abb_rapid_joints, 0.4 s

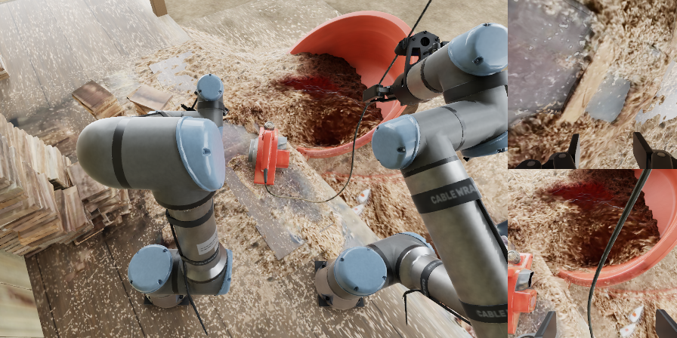R joints -71 -53 -111 -76 81 16, 375 -328 417, 52 0 -86, 0 -100 0, 88. L joints -90 -104 -118 -13 97 216, 625 173 139, 57 13 -81, 42 81 42, 52. Camera -150 14 926, 52 -1 -85, 1 -100 1
T_ROB_R: MoveAbsJ [-71.2,-52.5,-111.4,-76.5,80.6,16.2], vmax, fine, tool0;
T_ROB_R: g_MoveTo 87.6;
T_ROB_L: MoveAbsJ [-89.8,-103.6,-118.5,-13.1,96.9,215.6], vmax, fine, tool0;
T_ROB_L: g_MoveTo 52.0;

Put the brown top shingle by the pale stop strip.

T_ROB_L: MoveAbsJ [-82.2,-111.1,-123.8,11.5,112.4,242.0], vmax, fine, tool0;
T_ROB_L: g_MoveTo 50.8;
